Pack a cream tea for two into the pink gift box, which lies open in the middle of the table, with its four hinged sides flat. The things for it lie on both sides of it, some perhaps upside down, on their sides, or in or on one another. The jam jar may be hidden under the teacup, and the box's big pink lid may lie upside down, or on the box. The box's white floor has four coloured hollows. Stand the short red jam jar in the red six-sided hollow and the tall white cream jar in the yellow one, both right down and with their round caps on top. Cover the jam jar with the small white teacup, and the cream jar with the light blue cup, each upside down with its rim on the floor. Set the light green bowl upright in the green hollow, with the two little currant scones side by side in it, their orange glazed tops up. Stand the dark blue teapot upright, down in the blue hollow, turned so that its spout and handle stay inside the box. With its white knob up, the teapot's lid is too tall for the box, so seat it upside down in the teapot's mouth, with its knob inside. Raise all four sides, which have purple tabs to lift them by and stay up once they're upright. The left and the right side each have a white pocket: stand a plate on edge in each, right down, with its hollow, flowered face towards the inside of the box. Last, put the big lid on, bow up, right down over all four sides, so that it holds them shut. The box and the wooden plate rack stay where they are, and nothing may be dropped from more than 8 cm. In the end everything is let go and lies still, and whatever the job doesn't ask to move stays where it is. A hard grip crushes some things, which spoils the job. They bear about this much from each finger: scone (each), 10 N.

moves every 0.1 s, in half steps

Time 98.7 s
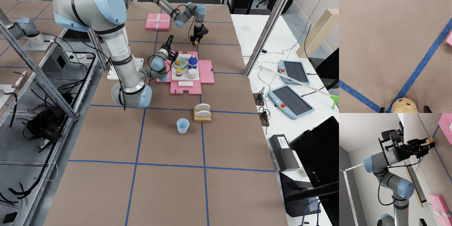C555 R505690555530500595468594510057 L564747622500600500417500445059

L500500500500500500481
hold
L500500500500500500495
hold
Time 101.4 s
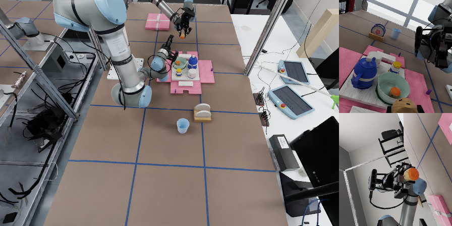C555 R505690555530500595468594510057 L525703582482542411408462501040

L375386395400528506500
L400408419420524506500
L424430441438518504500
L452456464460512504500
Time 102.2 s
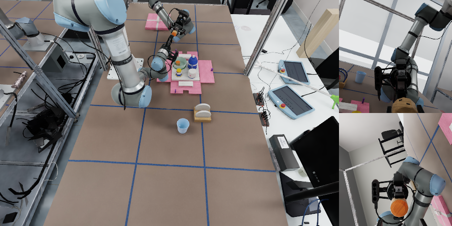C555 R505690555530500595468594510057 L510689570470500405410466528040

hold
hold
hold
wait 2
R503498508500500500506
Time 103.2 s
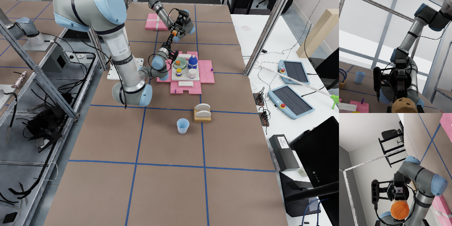C555 R506690558530500595468594510063 L510689570470500405410466528040

R523500568500500500506
R523500570500500500496
R523500570
R518500559
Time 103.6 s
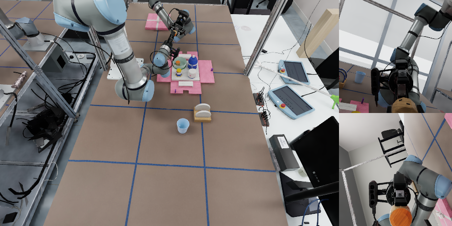C555 R508690566530500595468594510066 L510689570470500405410466528040

R515500547500500502493
R509500529
R506500518
R503500510
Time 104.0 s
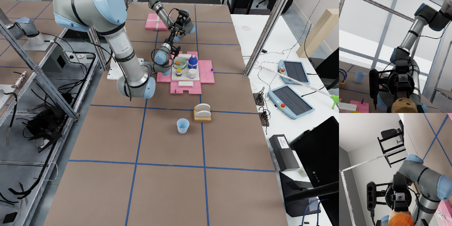C555 R510690570530500595467594510061 L510689570470500405410466528040

R502500504
hold
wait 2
R500498500500500500494
R500498500500500498494
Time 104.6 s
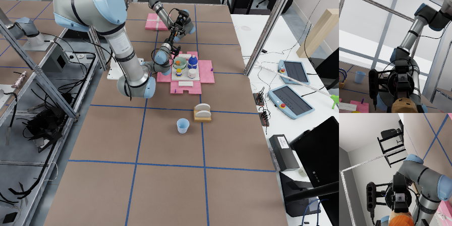C555 R510690571530501595467594510062 L510689570470500405410466528040

R500498500500500498488
R500498500500500498488
R500500500500500500492
R500500500500500500494
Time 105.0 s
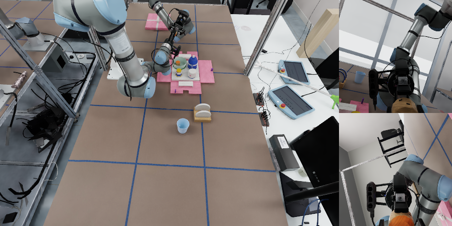C555 R510690571530501595467594510051 L510689570470500405410466528040

hold
hold
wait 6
R500500500500500500507
R500500500500500500507
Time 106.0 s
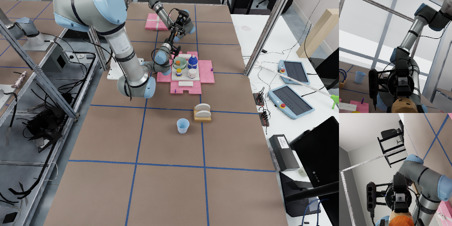C555 R510690571530501595467594510050 L510689570470500405410466528040

hold
hold
R500500500500500500491
R500500500500500500488
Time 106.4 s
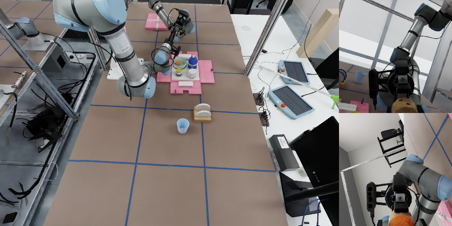C555 R510690571530501595467594510057 L510689570470500405410466528040

R500500500500500500488
R500500500500500500488
R500500500500500500495
hold
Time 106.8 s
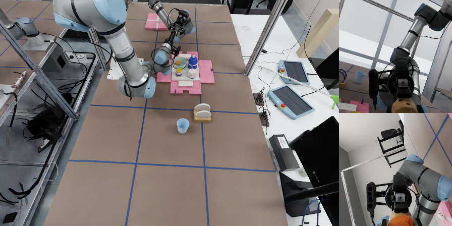C555 R510690571530501595467594510045 L510689570470500405410466528040

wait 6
R500500500500500500506
R500500500500500500506
R500500500500500500512
R500500500500500500512
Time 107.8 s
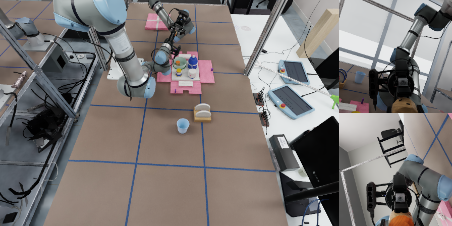C555 R510690571530501595467594510050 L510689570470500405410466528040

R500500500500500500514
R500500500500500500511
R500500500500500500508
R500500500500500500506
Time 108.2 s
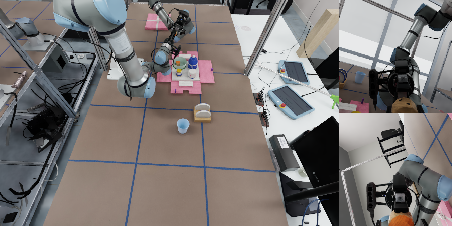C555 R510690571530501595467594510061 L510689570470500405410466528041

hold
hold
hold
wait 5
R500500500500500500477
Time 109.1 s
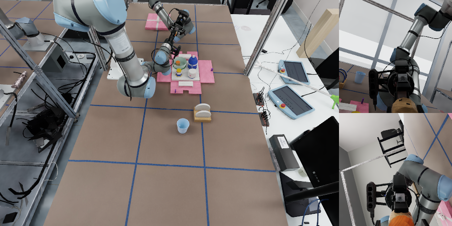C555 R510690571530501595467594510063 L510689570470500405410466528041

R502500500500500500477
R502500500500500500477
hold
R500500500500500500488
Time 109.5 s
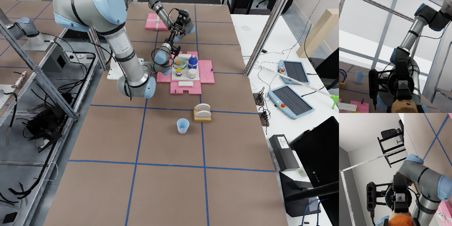C555 R510690571530501595467594510040 L510689570470500405410466528041

hold
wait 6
R500500500500500500507
R500500500500500500507
R500500500500500500507
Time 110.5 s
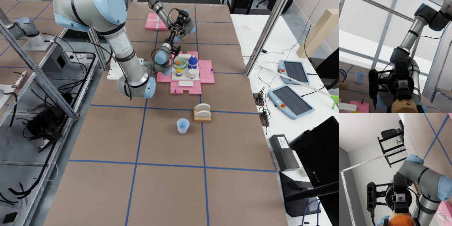C555 R510690571530500595467594510042 L510689570470500405410466528040

R500500500500500500507
hold
hold
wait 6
R500502500500500500507
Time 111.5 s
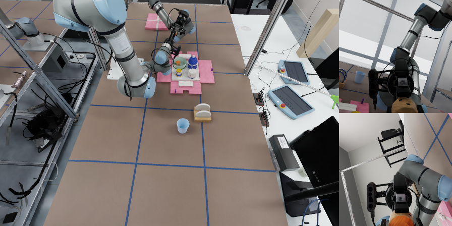C555 R510690571530500595467594510047 L510689570470500405410466529040

R500502500500500500507
hold
hold
R500498500500500500496
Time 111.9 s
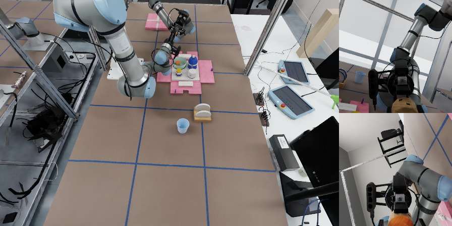C555 R510690571530501595467594510054 L510689570470500405410466528040

R500498500500500500494
R500498500500500500494
R500498500500500500494
hold
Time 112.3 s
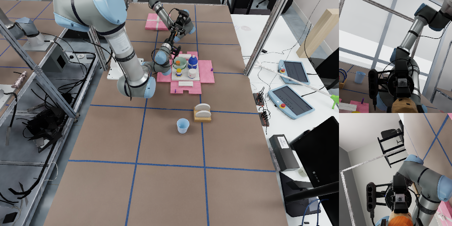C555 R510690571530501595467594510048 L510689570470500405410466528040

hold
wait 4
R500502500500500500506
R500502500500500500506
R500502500500500500512
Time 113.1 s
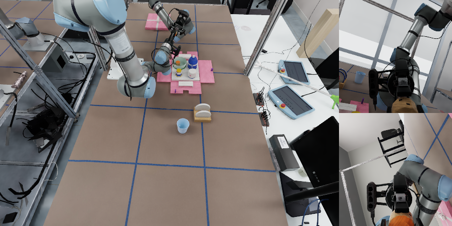C555 R510690571530500595467594510050 L510689570470500405410466528040

R500502500500500500512
R500502500500500500514
R500502500500500500511
R500500500500500500508
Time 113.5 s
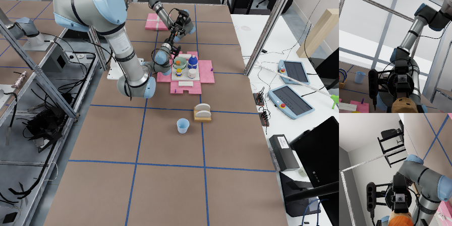C555 R510690571530500595467594510062 L510689570470500405410466528040

R500500500500500500506
hold
hold
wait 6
R500498500500500500494
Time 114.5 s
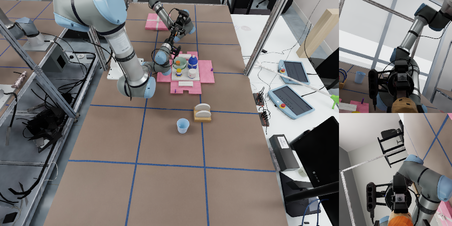C555 R510690571530501595467594510066 L510689570470500405410466528040

R500498500500500500494
R500498500500500500488
R500500500500500500488
R500500500500500500486
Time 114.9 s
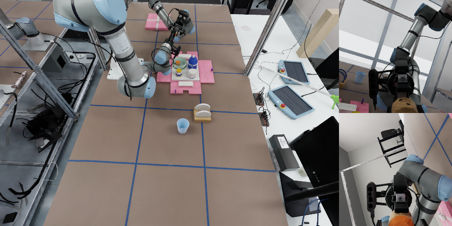C555 R510690571530500595467594510058 L510689570470500405410466528040

R502502500500500500489
R502502500500500500492
R502502500500500500494
hold
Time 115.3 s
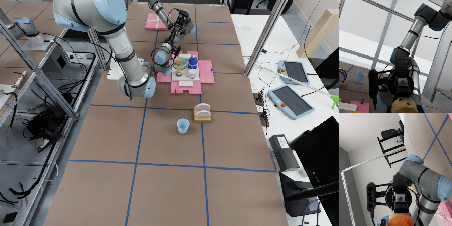C555 R510690571530501595467594510048 L510689570470500405410466528040

hold
hold
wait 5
R498500500500500500506
R500500500500500500506
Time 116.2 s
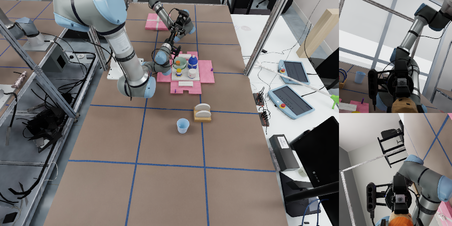C555 R510690571530500595467594510048 L510689570470500405410466528040

R498500500500500500512
R498500500500500500512
R498500500500500500514
R500500500500500500511
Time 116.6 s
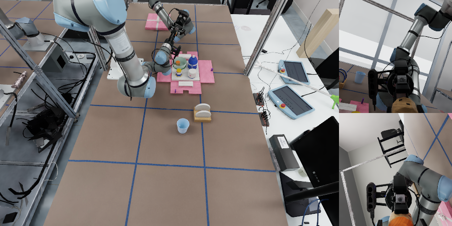C555 R510690571530500595467594510059 L510689570470500405410466528040

R500500500500500500508
R500500498500500500506
hold
hold
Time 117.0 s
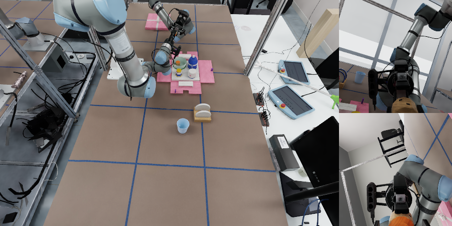C555 R510690571530500595467594510065 L510689570470500405410466528040

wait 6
R500500502500500500494
R500500500500500500494
R500500502500500500488
R500500502500500500488
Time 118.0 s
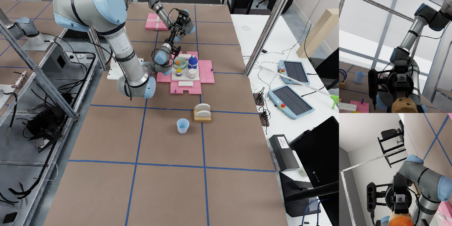C555 R510690571530500595467594510061 L510689570470500405410466528040

R500500502500500500486
R500500500500500500489
R500500500500500500492
R500500500500500500494
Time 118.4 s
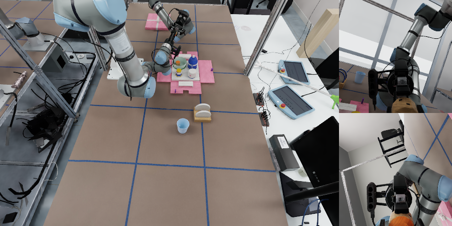C555 R510690571530500595467594510049 L510689570470500405410466528040

hold
hold
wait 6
R500500500500500500506
R500500500500500500506
